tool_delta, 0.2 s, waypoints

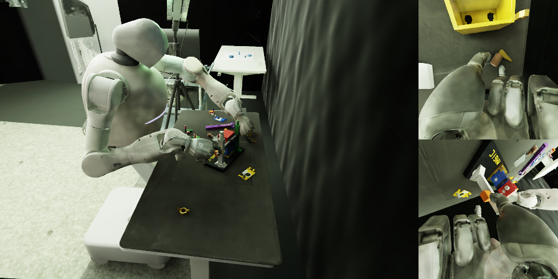R 17 681 959, 40 77 49, -79 2 61, 35, tips -54 -73 197, -51 -116 196, -28 -80 96, -7 -84 89, 10 -90 78. L 233 791 1268, 42 85 32, 52 7 -85, 34, tips -45 73 195, -44 116 196, -25 77 97, -6 79 93, 13 85 83. Camera 816, 0 53 85, 100 0 0

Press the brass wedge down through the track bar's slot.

R500500500500500500502t500500500i500500500r500500500 L498501506500500500501l500500500
